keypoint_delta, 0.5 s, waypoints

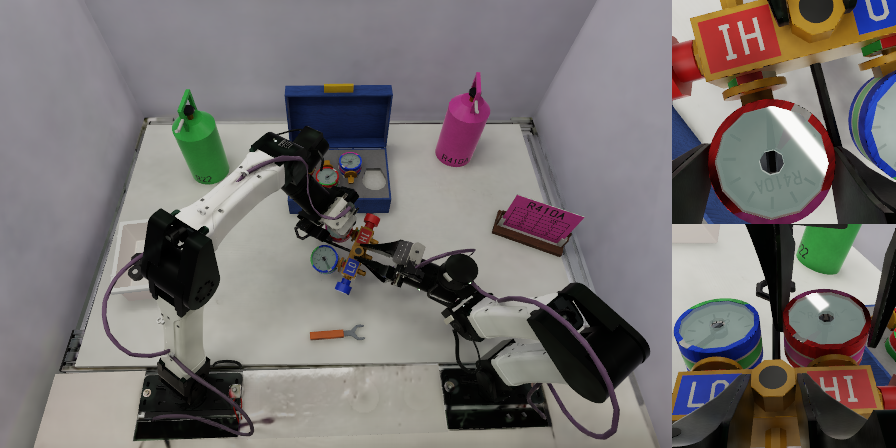R 60 776 406, -92 -9 38, 39 -32 86, 22. L 9 778 471, 63 74 -24, -62 28 -73, 58. Camera 939, 0 85 52, 100 0 0

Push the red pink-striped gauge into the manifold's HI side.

R501501500508495521491509483 L503502501526487527476511466
